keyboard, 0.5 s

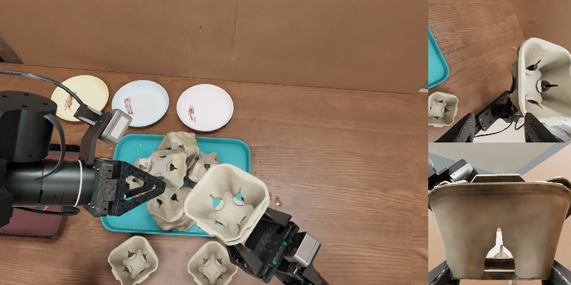R 45 471 122, -67 -59 45, 57 -3 82, 60. L -81 422 156, 82 54 17, 56 -72 -42, 37. Camera 847, 2 88 47, 100 -2 0

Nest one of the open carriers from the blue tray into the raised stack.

R> x6 L> a41 f61 s5 i2 e3 j2
